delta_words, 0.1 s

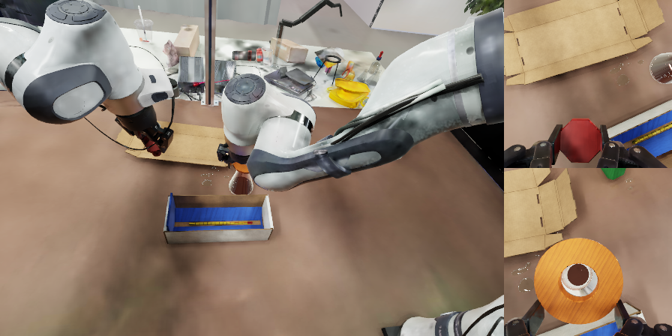R 48 567 471, 9 95 29, 97 -2 -24, 77. L -191 489 462, 8 97 24, 94 0 -33, 44. Camera 717, 10 76 64, 99 -13 0

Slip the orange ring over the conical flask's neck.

R left 5 down 13 away 1 tipleft 1 close 39 L close 40
